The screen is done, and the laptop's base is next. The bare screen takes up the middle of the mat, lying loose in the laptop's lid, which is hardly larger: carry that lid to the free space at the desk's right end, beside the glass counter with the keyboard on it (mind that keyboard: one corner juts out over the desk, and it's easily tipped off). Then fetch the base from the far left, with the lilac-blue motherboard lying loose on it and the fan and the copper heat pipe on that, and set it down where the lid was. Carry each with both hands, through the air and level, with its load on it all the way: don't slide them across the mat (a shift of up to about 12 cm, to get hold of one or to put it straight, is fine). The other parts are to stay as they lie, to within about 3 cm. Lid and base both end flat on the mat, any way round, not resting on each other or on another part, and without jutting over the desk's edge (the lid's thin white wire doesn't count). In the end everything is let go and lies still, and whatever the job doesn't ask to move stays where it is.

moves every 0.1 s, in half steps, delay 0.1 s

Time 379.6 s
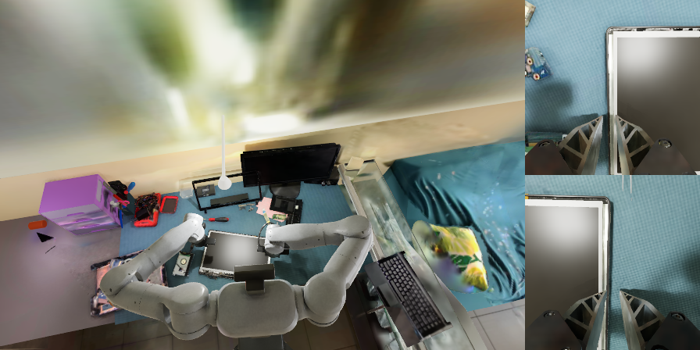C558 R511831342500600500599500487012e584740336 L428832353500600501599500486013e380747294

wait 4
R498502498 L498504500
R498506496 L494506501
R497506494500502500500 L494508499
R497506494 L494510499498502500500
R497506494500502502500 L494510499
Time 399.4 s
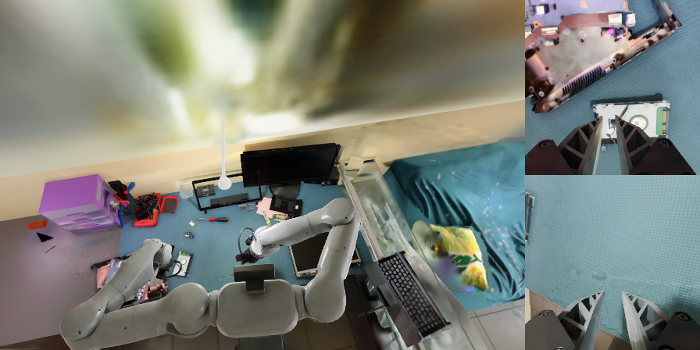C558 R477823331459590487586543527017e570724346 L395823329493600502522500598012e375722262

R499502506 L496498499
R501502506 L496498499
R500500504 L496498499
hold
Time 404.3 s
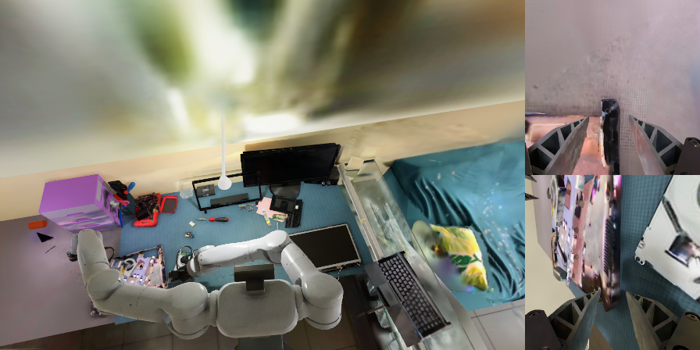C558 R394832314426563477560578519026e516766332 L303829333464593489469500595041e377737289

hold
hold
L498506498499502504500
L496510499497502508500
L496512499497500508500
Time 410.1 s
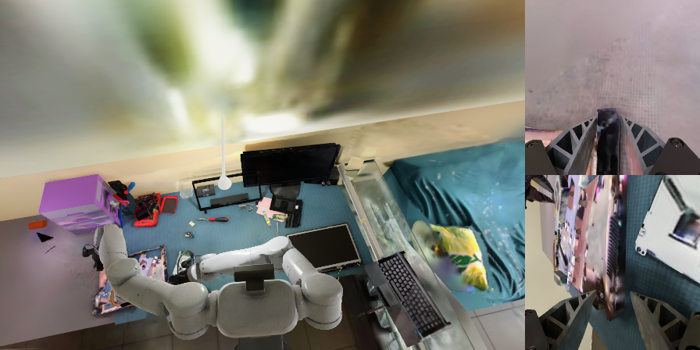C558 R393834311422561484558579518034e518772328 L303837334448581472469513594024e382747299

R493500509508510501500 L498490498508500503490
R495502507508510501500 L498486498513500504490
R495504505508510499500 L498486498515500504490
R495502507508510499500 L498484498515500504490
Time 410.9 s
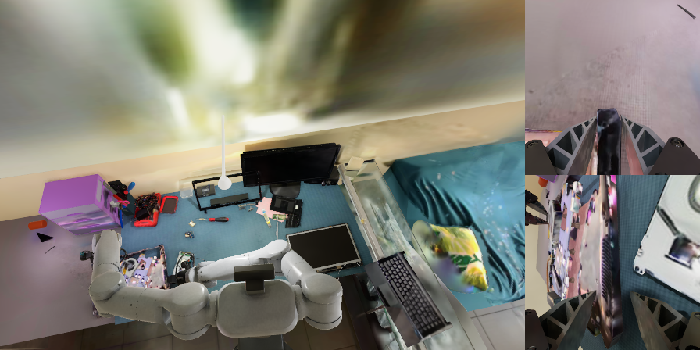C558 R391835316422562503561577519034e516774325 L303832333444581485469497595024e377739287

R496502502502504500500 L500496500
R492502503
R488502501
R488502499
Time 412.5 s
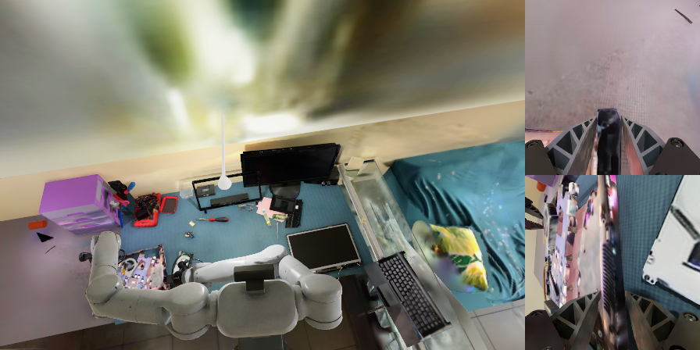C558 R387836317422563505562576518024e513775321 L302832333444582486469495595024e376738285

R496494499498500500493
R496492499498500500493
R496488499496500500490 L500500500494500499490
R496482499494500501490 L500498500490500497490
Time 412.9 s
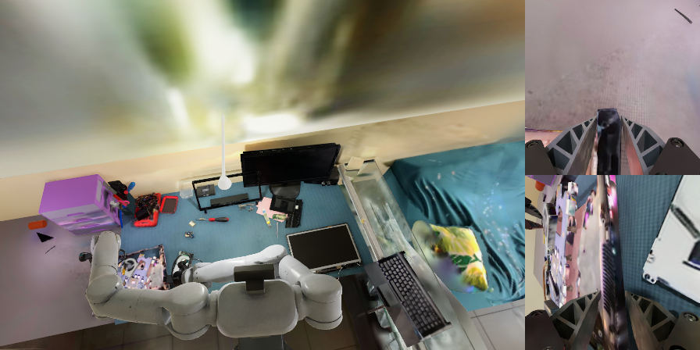C558 R387836316423563503563576517024e513775321 L303832333444582485469496595024e376738286

R496478502494500501490 L500496502490500497490
R496478502494500501490e504504498 L498496500490500497490
R494480503494500501490e503506496 L498496498492500499490
R494482501492502501490 L498496498492500499490
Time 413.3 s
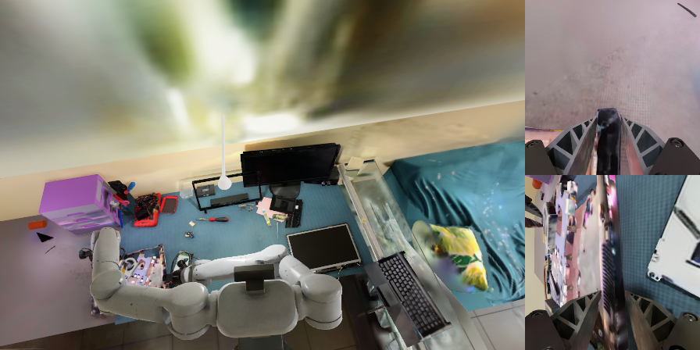C558 R387833316424564500564576514024e513775321 L303831333446582480469503595024e377740290

R496482500494502501490 L500496496492500499490
R496484500496500500490 L500498496494500499490
R496486502 L500498496
R496486502498500500490 L498498498496498500490
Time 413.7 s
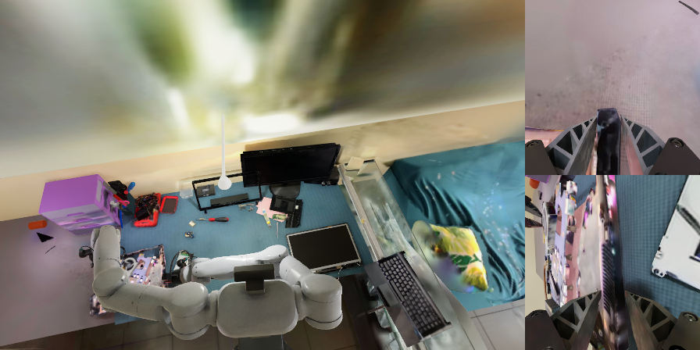C558 R387831316424565498565576511024e513776321 L303831333447582477469506595024e378741292

R494488503 L498498496
R494490503 L498498496
R494490501 L498498496
R494490501 L498498496
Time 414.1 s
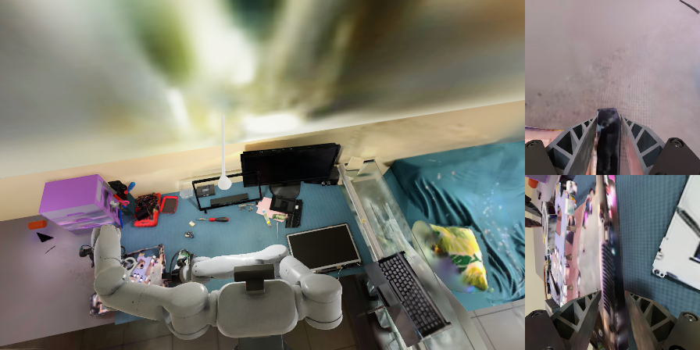C558 R387831316425566498565575511024e513775321 L303831334447581476469507595024e378742293

R494490501 L498498496
R494490501 L497496494
R496492500 L498498496
R496494500 L500498496
R496494500
R496494500
R496494500
R496494500
R502494502 L506500499
R508494503 L512500502498502500490
R525496505500504502490 L529500508
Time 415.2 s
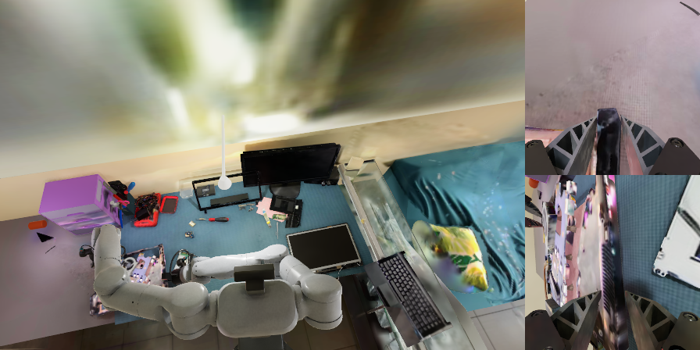C558 R388831316424565498565575511024e515776322 L304831334447581476469507595024e378741292

R539496507 L544500513498504498490
R554498509500506502490 L559502519498506498490
R562498510500506502490 L567502522500508498490
R547500508500504500504 L552502516500506498490
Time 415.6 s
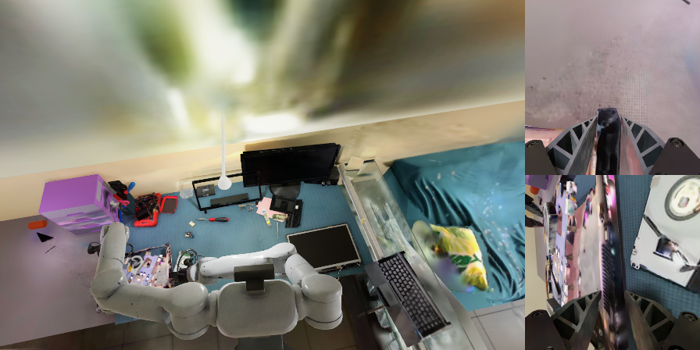C558 R398830317424565500565576508023e524778324 L314830338446581478472507596024e377739290

R548500510500504500500 L552502514498506498490
R558500511500506500490 L563502518498506500490
R566500514502508500490 L571504523498506498490
R544500511502506502504 L548502514
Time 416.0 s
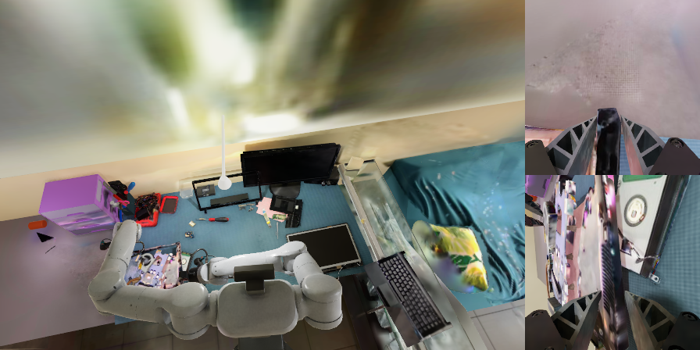C558 R409830318424565503565576505023e534779326 L326831342445581479475508597024e377738289

R544502511500504500500 L548502516498504498490
R556500511500506500500 L561502519498506500490
R566502512500506500500 L574504527500508500490
R548502510 L553504518500506498490
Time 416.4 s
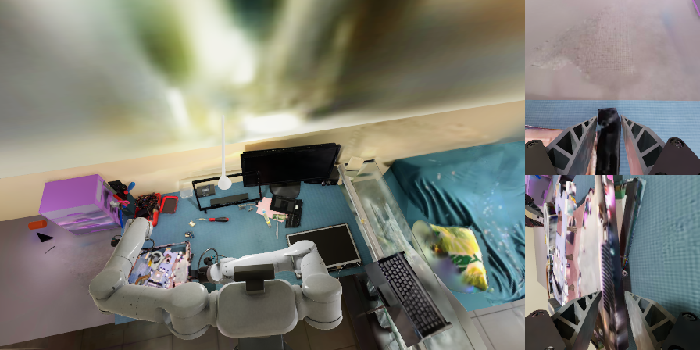C558 R419830320424565505565576503023e545779327 L337831346444581480478508597024e377739290

R548500510500504500500 L553502518500506498490
R558498509502506502500 L563500518498506500490
R566500512502508500500 L574502527500508500490
R547502508 L553504518
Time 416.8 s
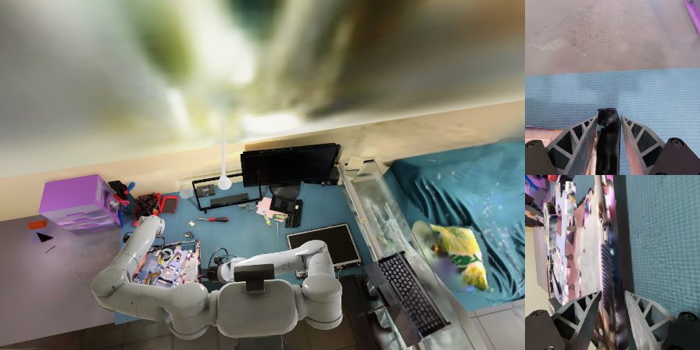C558 R430830321424565508565576501023e555778326 L348831350444581483482508598024e378740292

R545500508500504500500 L552504516498504498490
R556500509500506502500 L563502518498506498490
R566500512500508502500 L574502527500508498490
R547500508 L555502517
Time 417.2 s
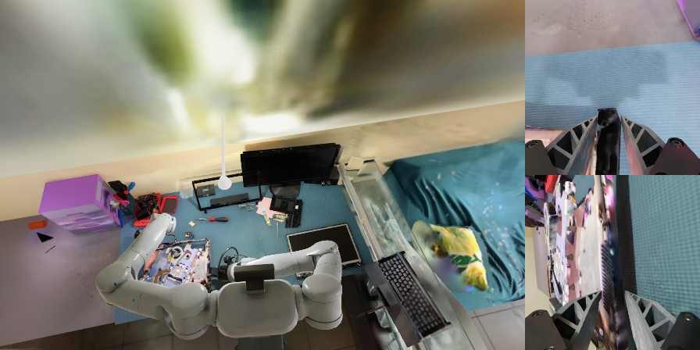C558 R440830322424565510565576498023e565776325 L360831354443581484485509598024e379742296

R547502508500504500500 L555502517500504498490
R558500509500506500500 L563502518498506500490
R566502510500506500500 L576502525500508500490
R547502506 L555502517
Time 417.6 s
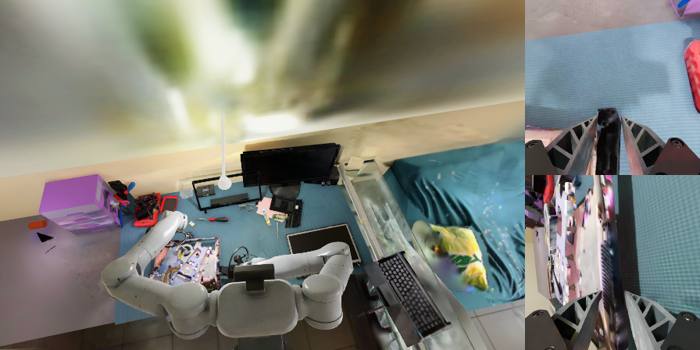C558 R451830324425565512565576496022e575773322 L371831358443581486488509599024e382743301

R547500506502506500500 L553500518498506498490
R555498507502506500500 L563502520498506498490
R564500510500506500500 L574500527500508500490
R547500506 L555498517
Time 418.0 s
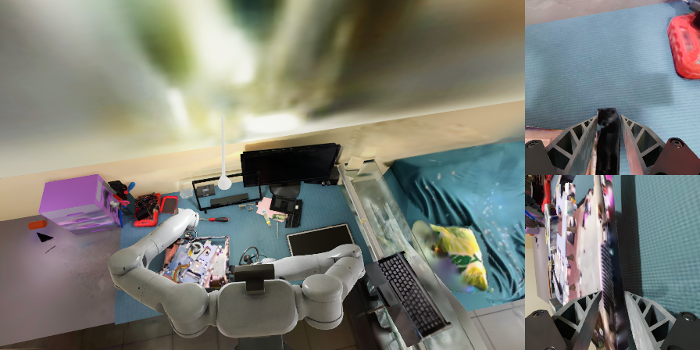C558 R461830325425565515565576494022e584768319 L383832362442581488492509599024e385741310

R547498506500504500500 L555498517498506498490
R555498507500506500500 L563500518498506498490
R566500510500508500500 L574500525500506500490
R547500506 L554500515
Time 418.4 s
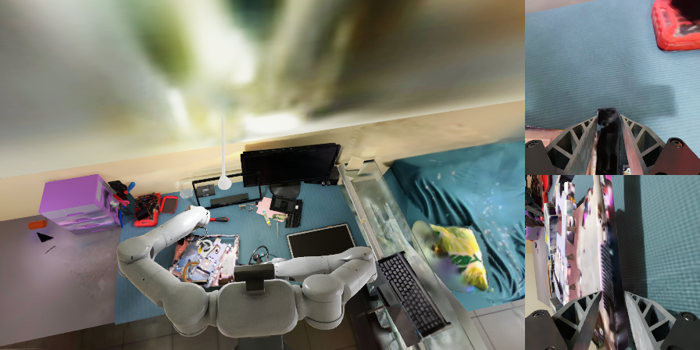C558 R472830326426565517565576491022e593763314 L395831366442581490495509599024e391739318

R547500506500504500500 L552500516498506500490
R555498507500504500500 L563502518498506498490
R564500510500506500500 L573500523498506500490
R547500508 L552500516e539486537
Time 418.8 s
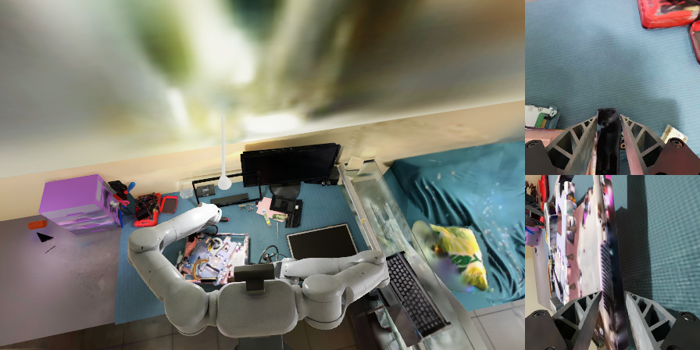C558 R482830328426565519564576489022e600756309 L406832370442581491498510599024e398737326

R547500506502506500500 L555500517500506500490
R555500507502506500500 L563502518500506498490
R557500507500506500500 L565502518498506498490
R549504506 L556506515e546496531
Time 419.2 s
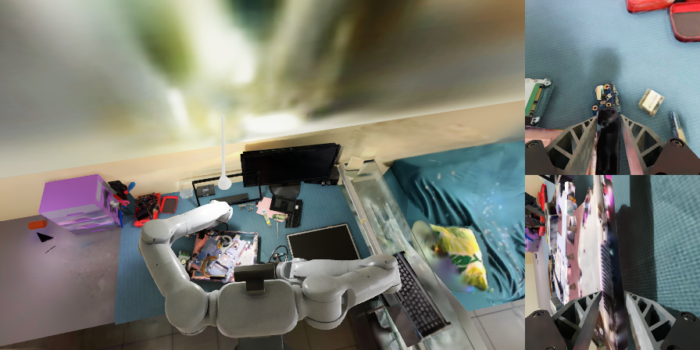C558 R492830329427565522564576487022e605750304 L418832374442581493502510599024e406736333

R541508505500504498500 L546508510500504500490e541496525
R533508504 L535508510
R521504503500504500500 L525506505
R516508502 L519510504
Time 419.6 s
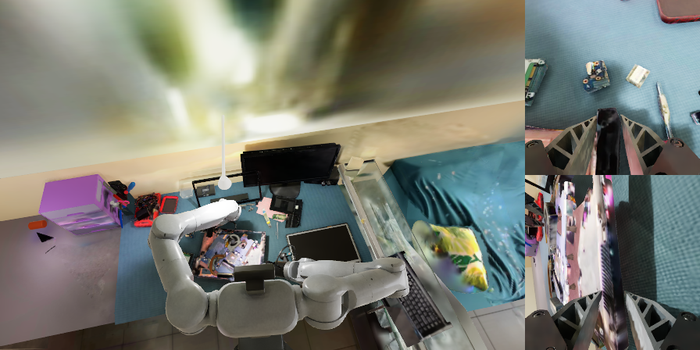C558 R498831330428565523564575486022e608746301 L425833376442581495504510599024e413737337

R514510502 L514514502498500498490
R512510501 L512514501
R510508499 L510510501
R506506499 L508506501
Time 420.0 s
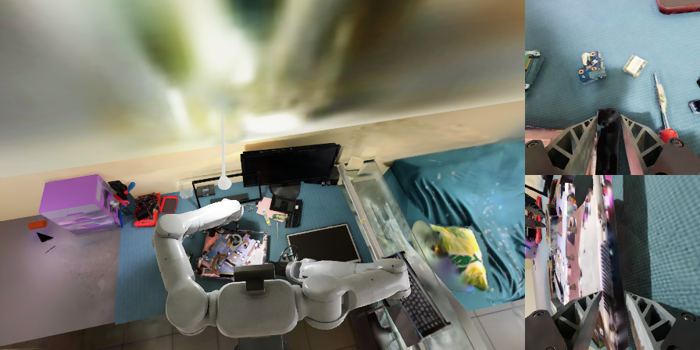C558 R500833330428565524564576485022e609746300 L427835377442581494504510599024e415738338

R504506498 L504508500
R502508498 L502510500
R500510498 L502512498
R500508498 L502508500
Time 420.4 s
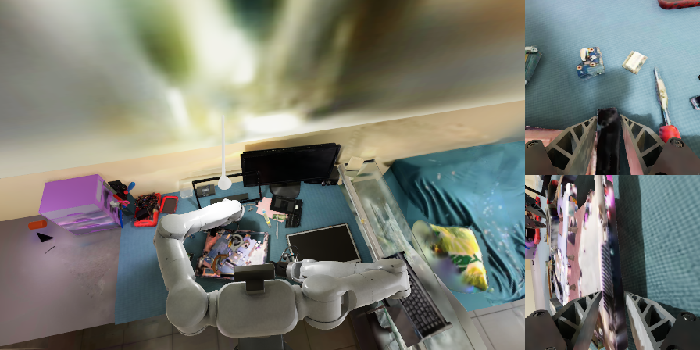C558 R500834330428565524564576485022e608746300 L427837377442581494504510599024e416739338

R500506498500500498500 L502506500
R500504498 L502506500
L502504500
L502504500
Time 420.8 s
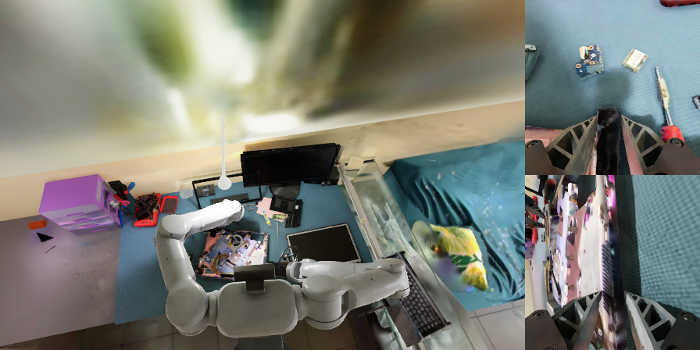C558 R500835330429566524564575485022e608746300 L427837377442581494504511599024e416740338

L502504500
L502504500
L502504500
L502504500
L502504500
L502504500
R500502498500500500514 L502502500
R500504498 L502502502
R504504500
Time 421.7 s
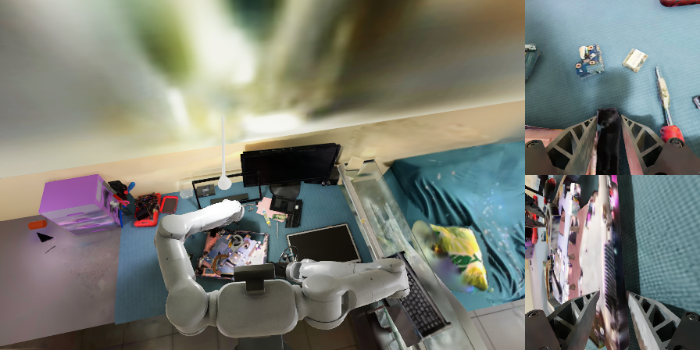C558 R500835330429566524564575485034e608747300 L427838377442581494504511599024e416740338

R508504501500502500494
R514504500500502500493
R516504502500500498495
R518504502
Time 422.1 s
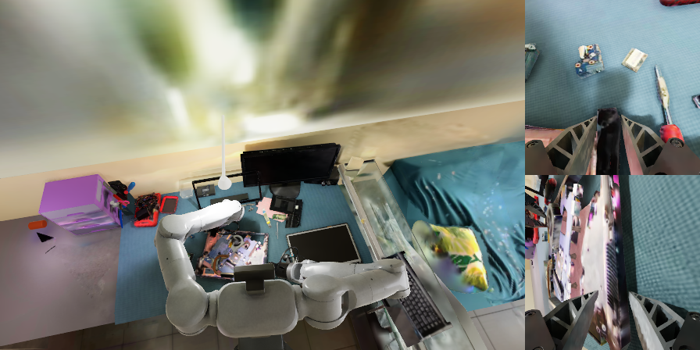C558 R501835329428565524564576485029e608746300 L428838377442581494504511599024e416740338

R521504503
R521502503 L500500500500502498514
R518502502 L502500500500502498510
R518496502 L500500500500500500507
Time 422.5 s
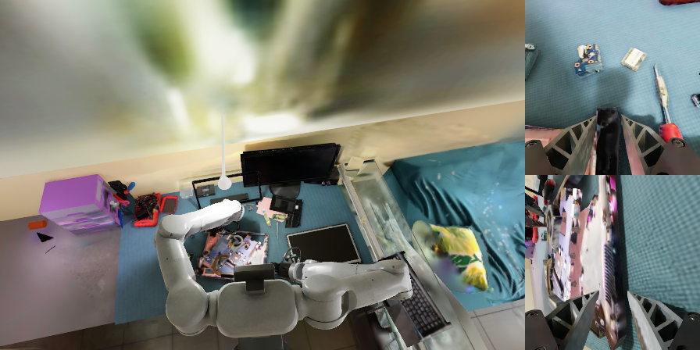C558 R504835329428566524564575485028e610744298 L428838377443582494505511599033e416740338

R518490500
R526478497 L504486501
R534468496 L512474501
R540462495 L523454505
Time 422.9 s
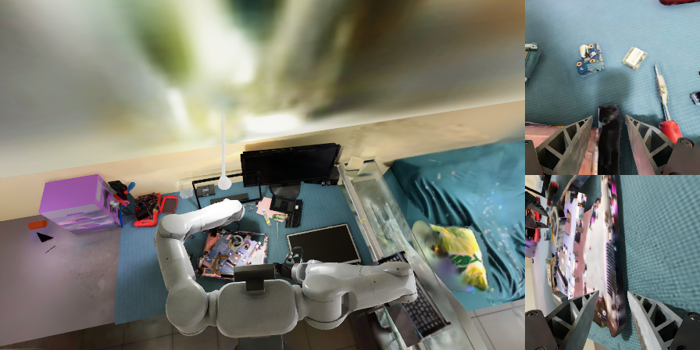C558 R507830327428565523564575485028e611739294 L430835377443582494505511599033e417738338

R544460497 L529442504
R532474500 L521456507
R521490505 L507474509
R511494505 L502488502
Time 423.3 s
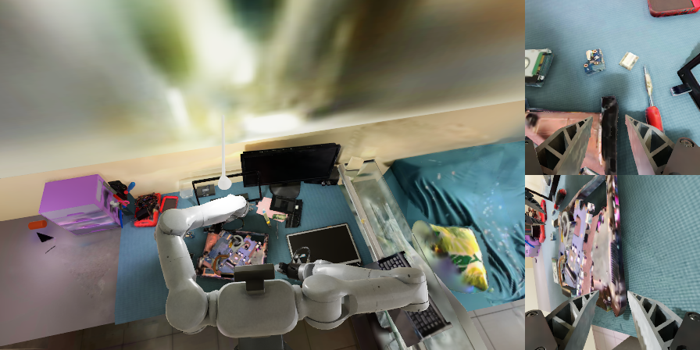C558 R512824326428566523564575485028e614732289 L434827378443582494505511599033e419732340

R511494505 L502490502
R510496503 L502490500
R508496503 L502490500
R508496503 L502490502
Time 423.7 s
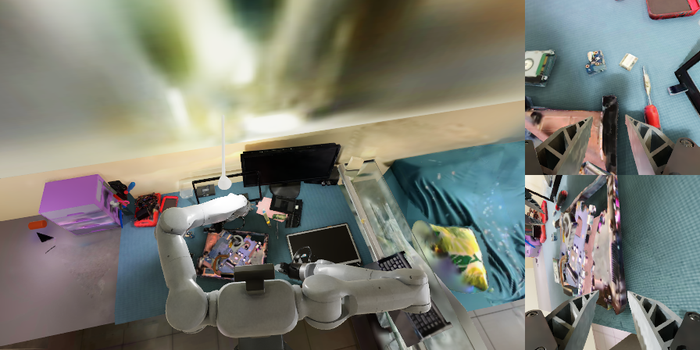C558 R513823326428566523564575485028e614730288 L435825378443582494505511599033e420730341

R509500505 L498494500
R507502505 L496498500
R505502505 L496500500
R507502505 L496498500
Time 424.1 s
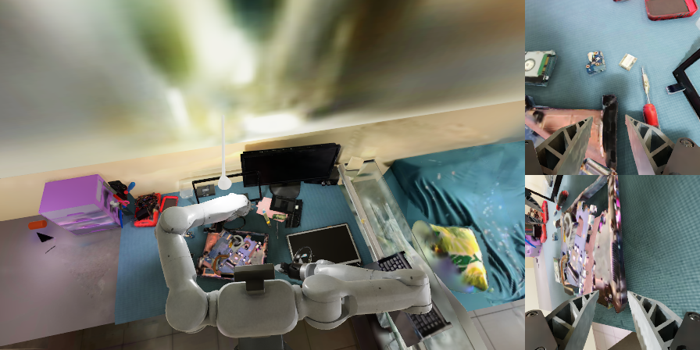C558 R513823326429566524564575485028e614730287 L436825378443582494505511599033e420729341

R507502505 L496498500
R507502505 L496500500
R505502505 L496500499
R505502505 L496500499
R504502503 L496500499
R504502503 L496500500
R504502503 L496500500
R504502503
R504502503
R504502501
R504502501
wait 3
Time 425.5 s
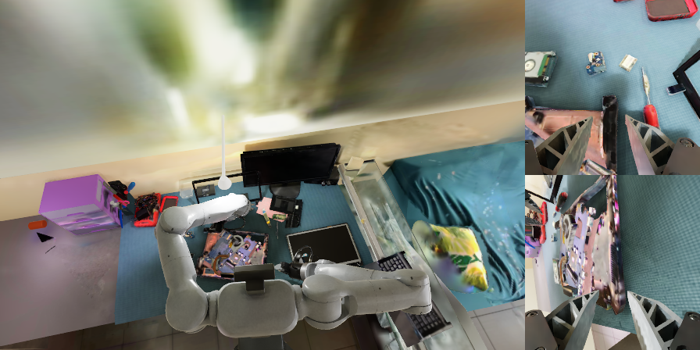C558 R514823326429566524565575485028e614730287 L435825378443582494505511599033e420729341

hold
hold
hold
hold
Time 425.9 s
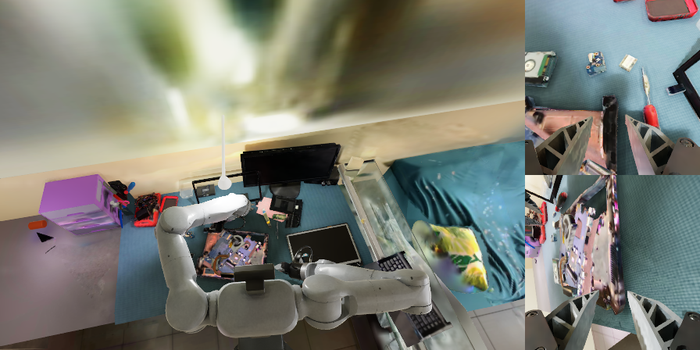C558 R514823326429566524565575485028e614730287 L435825378443582494505511599033e420729341

hold
hold
hold
hold
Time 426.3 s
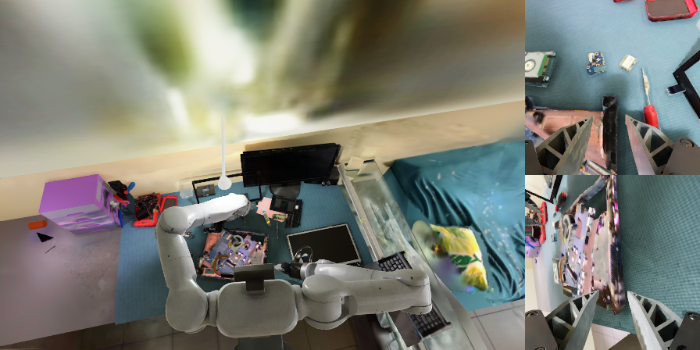C558 R514823326429566524565575485028e614730287 L435825378443582494505511599033e420729341

hold
hold
hold
hold
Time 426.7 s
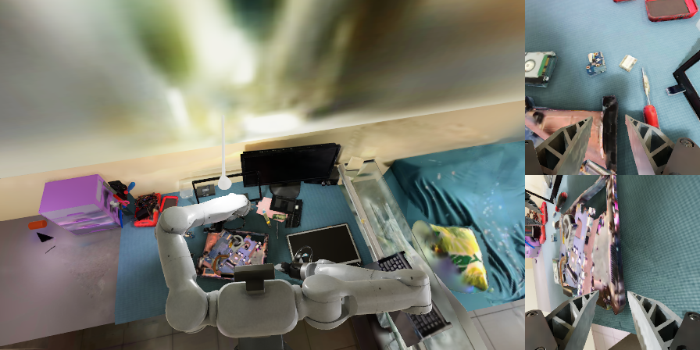C558 R514823326429566524565575485028e614730287 L435825378443582494505511599033e420729341

done
